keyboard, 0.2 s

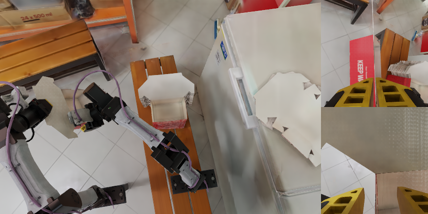R -323 822 184, -78 56 -27, -39 -12 91, 35. L -415 715 227, 11 75 66, 77 -48 42, 2. Camera 1222, 0 96 29, 100 0 0

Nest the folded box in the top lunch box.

R> a6 r7 s2 j1 L> r1 x1
